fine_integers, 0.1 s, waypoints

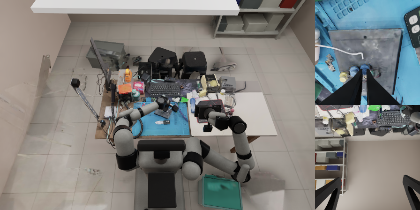R 274 -253 421, 78 -1 -62, 1 100 -1, 89. L 470 -47 33, 0 0 -100, -89 45 0, 6. Camera -186 15 1228, 51 -1 -86, -1 -100 0
27371,-25318,42145,58,22412,-131,8893,46970,-4739,3317,-16412,26754,-16,587

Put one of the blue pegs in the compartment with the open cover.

27371,-25319,42145,58,22412,-132,8893,46770,-4736,4717,-16391,26799,72,553
